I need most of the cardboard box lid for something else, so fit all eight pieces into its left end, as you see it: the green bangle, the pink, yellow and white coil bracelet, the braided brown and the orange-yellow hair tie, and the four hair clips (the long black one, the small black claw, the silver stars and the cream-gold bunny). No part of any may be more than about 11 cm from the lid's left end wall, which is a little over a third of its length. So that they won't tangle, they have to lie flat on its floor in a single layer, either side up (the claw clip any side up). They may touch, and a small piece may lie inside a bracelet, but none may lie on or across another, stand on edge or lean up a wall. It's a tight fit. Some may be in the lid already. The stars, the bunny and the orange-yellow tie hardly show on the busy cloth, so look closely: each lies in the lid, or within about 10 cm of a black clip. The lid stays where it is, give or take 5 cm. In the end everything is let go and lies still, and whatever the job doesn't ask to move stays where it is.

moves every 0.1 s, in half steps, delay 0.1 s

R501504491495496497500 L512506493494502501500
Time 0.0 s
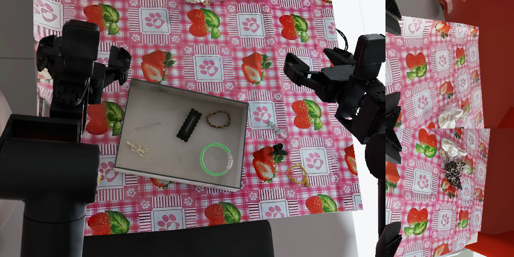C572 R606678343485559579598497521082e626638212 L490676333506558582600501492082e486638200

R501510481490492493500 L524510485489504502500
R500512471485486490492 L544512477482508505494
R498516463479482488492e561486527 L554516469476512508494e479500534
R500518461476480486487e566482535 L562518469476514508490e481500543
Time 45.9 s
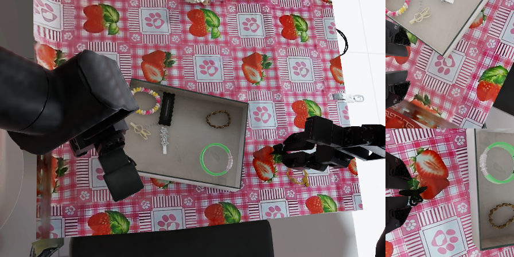C572 R609712288469595506519500598011e675586255 L496694284500600500411500455022e452558269

L480494494502510501500
L480496491500510500500e481496482
L484496492500508500500e477500480
L483496496500506500500
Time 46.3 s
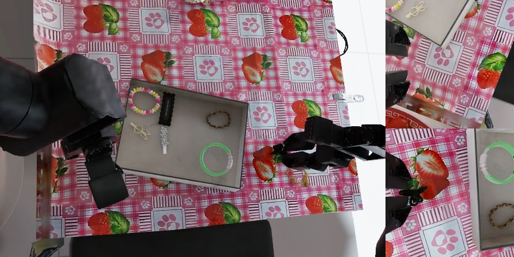C572 R609712288469595506519500598011e675586255 L493694282500600500408500461022e450556267

L487496494500508500500
L484496494500508500500
L486496496e481502482
L492496497e482506483
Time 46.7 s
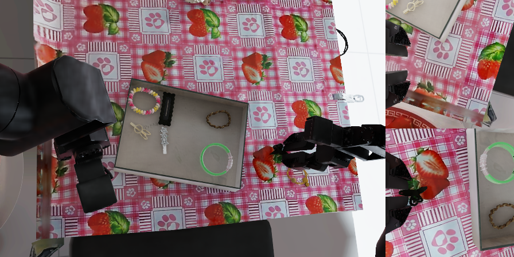C572 R609712288469595506519500598011e675586255 L490693281500600500406500467022e448556265

hold
hold
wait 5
R501482498
R501462498
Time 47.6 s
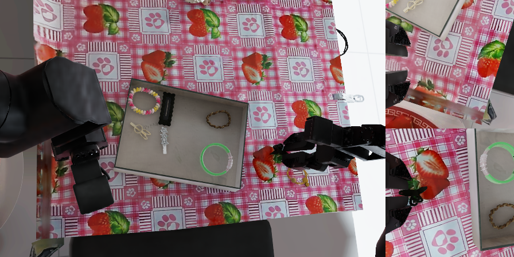C572 R609712287470595506519500598011e675586255 L490693280500600500406500467022e446556263

R484434506
R467418514
R444436523502502504490
R430464525502504504490
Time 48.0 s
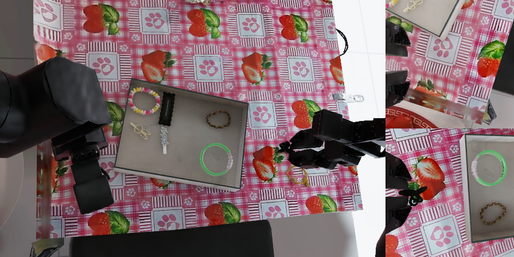C572 R607701287471596505520501598011e676582255 L490693280500600500406500467022e446556263

R424486526503504502490
R426492527
R430498525502504501490
R430500525e458538534
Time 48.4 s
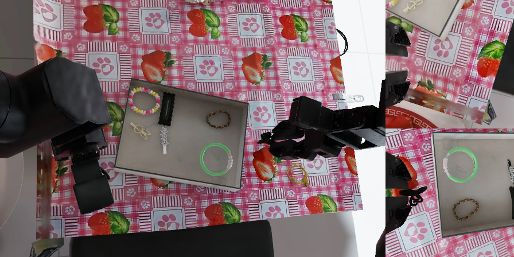C572 R593698291470595507523500597011e670585263 L490693280500600500406500467022e446556263

R430500525502506501490e456542530
R428500524501506503490
R428500524502506501490
R429500527
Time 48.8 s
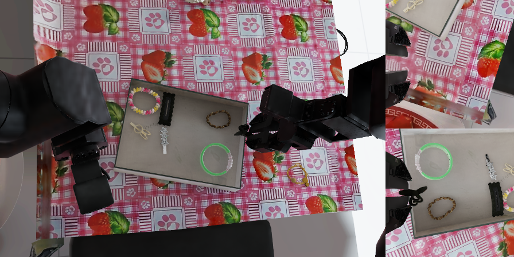C572 R578699296471595508527500596011e659593270 L490693280500600500406500467022e446556263

R428502524499504502490
R432502526499506502490
R432502526502506501490
R430500525502506501490
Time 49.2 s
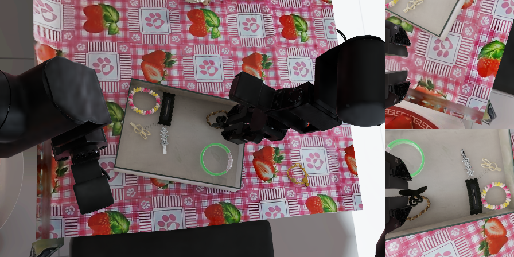C572 R565699300471595509529500596011e649597276 L490693280500600500406500467022e446556263

R431500524500506500490e438532514
R430500525500506500490e437532511
R428500524501506503490
R430500525501506503490
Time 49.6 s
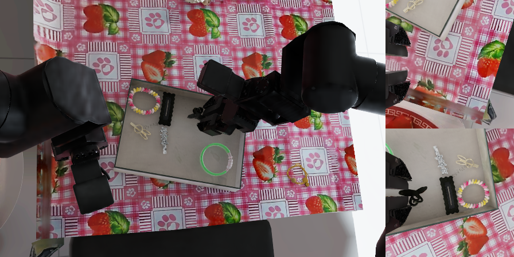C572 R550699304471595510533500594011e634603280 L490693280500600500406500467022e446556263

R433502525500506500490
R431502524500506500490
R457500517
R464500517502506501490
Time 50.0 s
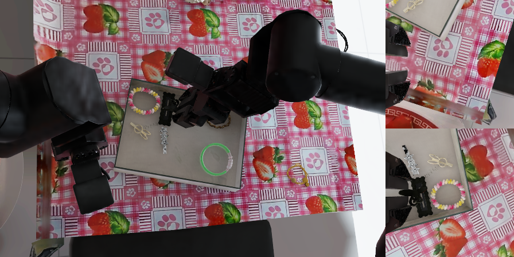C572 R539700307471595511535500594011e623605282 L490693280500600500406500467022e446556263

R462500518
R451496513
R473498511
R478496514500504500490
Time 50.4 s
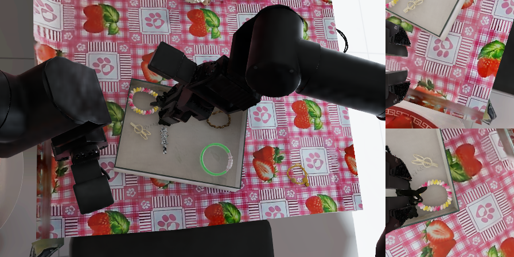C572 R532701309472595511537500593011e616606282 L490693280500600500406500467022e446556263

R478498512
R473496511
R481496511
R482496512
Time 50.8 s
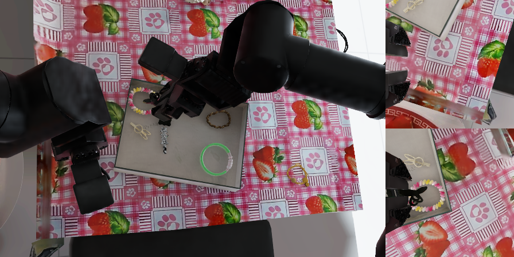C572 R528701311472595511538500592011e612606282 L490693280500600500406500467022e446556263

R482498509
R483498510501502503490
R484498509
R488496507
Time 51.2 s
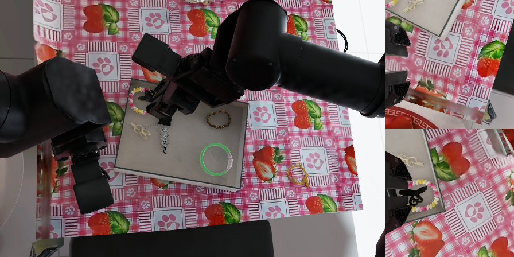C572 R525701312472595511539500592011e609605282 L490693280500600500406500467022e446556263

R492496504
R495496504
R497496505
R497496505
R497496505
R497496505
R498498503
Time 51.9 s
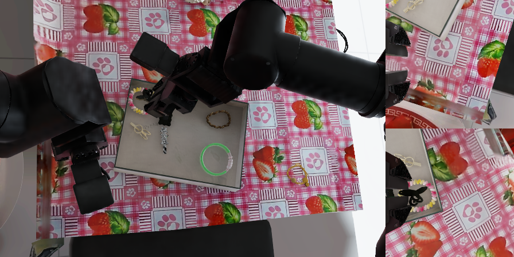C572 R524700312471595512539500592011e608605282 L490693280500600500406500467022e446556263

hold
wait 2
R499508502500502500490
R499516504
R500526500
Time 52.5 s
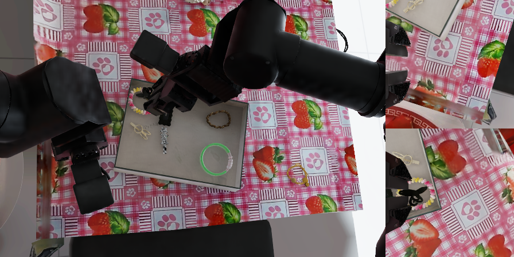C572 R524701313471595512540500592011e608605282 L490693280500600500406500467022e446556263

R502530494
R503530492
R502520494
R502516494
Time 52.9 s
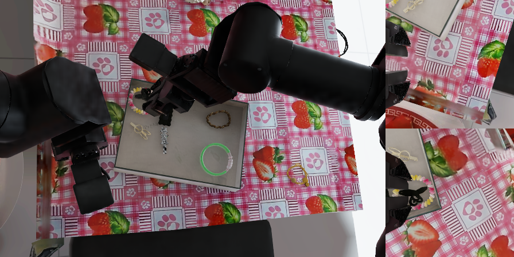C572 R524706314471595513540500592011e606607282 L490693280500600500406500467022e446556263

R499516494
R502520494
R502518494
R502516494
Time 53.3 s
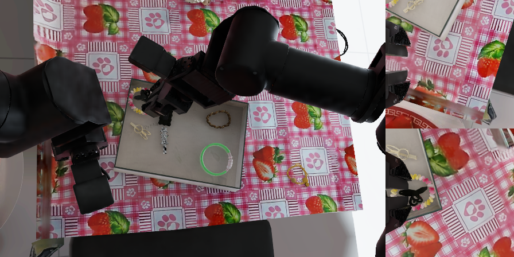C572 R524708314471595513540500592011e605607281 L490693280500600500406500467022e446556263

R500516493
R502512494500500500514
R503508492499500497506
R502504494
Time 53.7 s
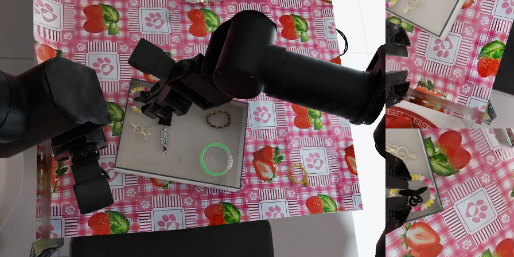C572 R524710314471595513540500592014e605608281 L490693280500600500406500467022e446556263

R501502496
R502502497
R502502497
R502502497
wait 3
R504490498
R507478497
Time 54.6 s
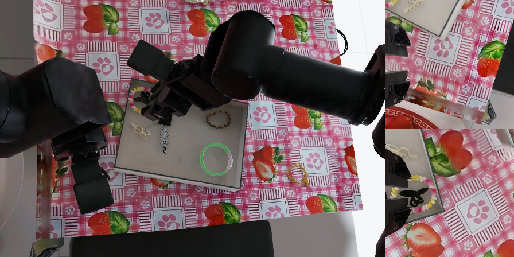C572 R524710313472595512540500592017e605608281 L490693280500600500406500467022e446556263

R511452495499502502500
R513432495501504503500
R511436498 Le486512488
R526462486498508499500 L511502502e489516491
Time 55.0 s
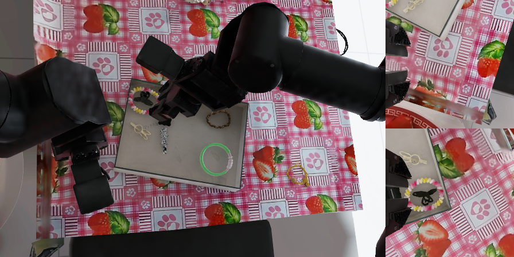C572 R528700311473595512542500591017e612607281 L489693281500600500406500467022e446557263

R548484475495514497500 L522504500
R563498468495518497500 L537504503
R561500466495516497500 L548506501
R558500464494516498500 L556506499
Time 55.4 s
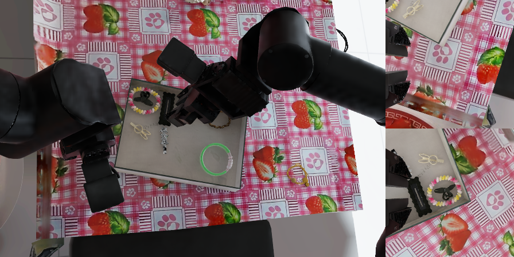C572 R540698306478597512552501585017e622610278 L496693281500600500406500466022e447560265

R560500468495516497500 L556506499
R560500468495516497500 L556506499
R558500467495516497500 L556506499
R560500468497518498500 L554506498
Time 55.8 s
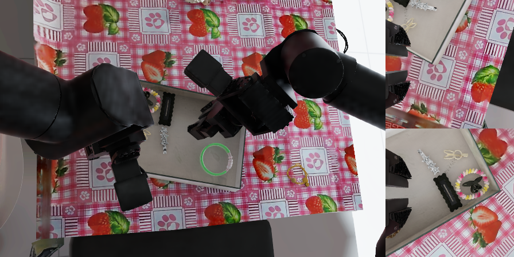C572 R553699299482598511562502579016e633613273 L506695282500600500406500466022e453563270

R560500468497516498500 L553506500500502500500
R561500466495516497500 L554506502
R560500468495516497500 L554506502
R562500469495516497500 L555506501e528528516
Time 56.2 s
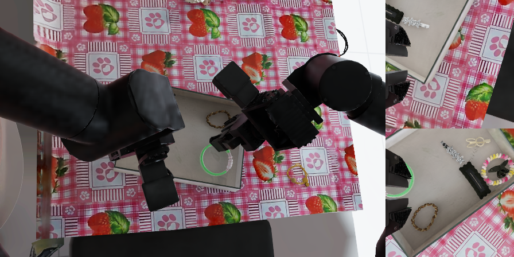C572 R566699293487599510571503571016e644614266 L517696282500600500406500467022e460568274

R560500468495518497500 L555506501e529530515
R560500468495518497500 L555506501
R561500466495516497500 L554506502
R563500468497516498500 L554506502
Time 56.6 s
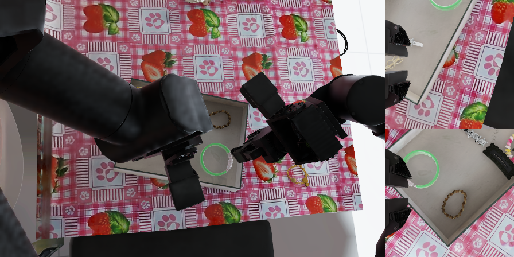C572 R578699287490599508578503563016e653612260 L526697282500600500406500467022e466572277

R563500468497516498500 L555506501
R561500466495516497500 L555506501
R560500468495518497500e542484459 L554506502
R560500468496518495500e541482457 L554506502
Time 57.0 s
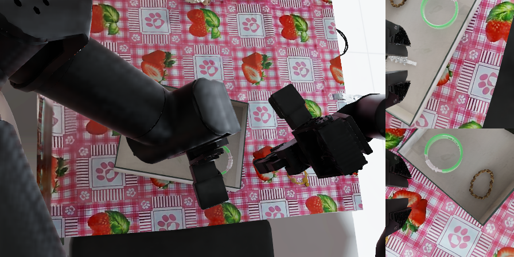C572 R591699280494600506585502553016e663608253 L536698283500600500406500467022e473576280

R561500466496518495500 L554506502e529534503
R556500470495514497500 L550506500e523536498
R548500475497512498500 L543506500
R537500481497510498500 L536502500
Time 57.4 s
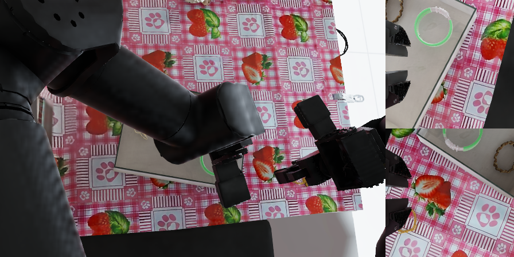C572 R605700274498600503591501542016e671603245 L547699283500600500406500467022e480582281

R518500488498506499500 L521500502
R513498492499506502500 L516502501e499522494
R516498491499506502500 L514502500e498528492
R522500493499506497500 L517502497
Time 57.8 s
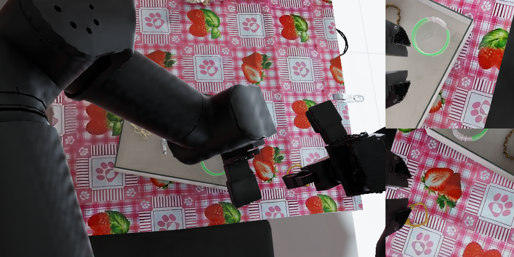C572 R608700271499600501592501539016e674600243 L550699284500600500406500467022e482584281

R513500495 L514502500
R512500493500504500500 L512502503
R511500495 L512500501e497520493
R512500496500504500500 L510500499e494524491
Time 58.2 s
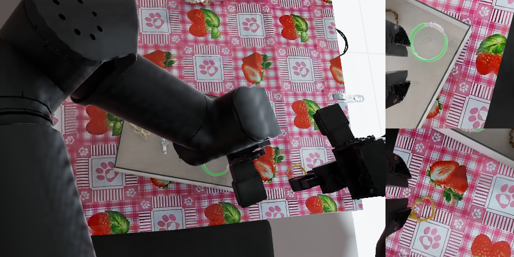C572 R612700269500600501593500536016e676598241 L553700284500600500406500467022e483587280

R512498496 L511502498
R507498497 L506502502
hold
R498500503
